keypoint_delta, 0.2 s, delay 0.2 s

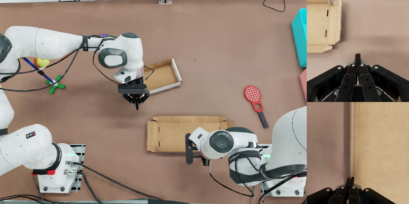R 187 997 91, 0 100 0, 1 0 100, 4. L -120 950 305, 0 81 -58, -100 0 1, 0. Camera 1036, -4 94 33, 100 4 0

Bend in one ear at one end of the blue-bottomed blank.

R500500500500500505500500496 L499500500495501501504501501
